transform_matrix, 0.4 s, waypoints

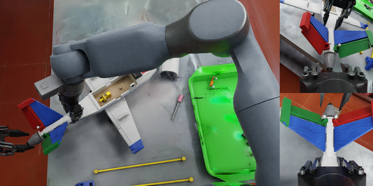R 460 149 74, -7 26 -96, 97 24 0, 40. L 431 295 82, -11 -68 -72, -92 -21 33, 58. Camera 113 41 900, 38 -16 -91, -38 -92 0
right matrix: -0.230 0.971 -0.066 0.460 0.937 0.240 0.256 0.149 0.264 -0.003 -0.965 0.074; gripper: 0.040
left matrix: 0.375 -0.921 -0.107 0.431 -0.700 -0.205 -0.684 0.295 0.608 0.331 -0.722 0.082; gripper: 0.058

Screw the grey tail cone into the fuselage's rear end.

right matrix: -0.231 0.971 -0.065 0.460 0.937 0.240 0.255 0.149 0.263 -0.002 -0.965 0.075; gripper: 0.027
left matrix: 0.382 -0.918 -0.111 0.431 -0.701 -0.209 -0.682 0.295 0.603 0.338 -0.723 0.080; gripper: 0.057
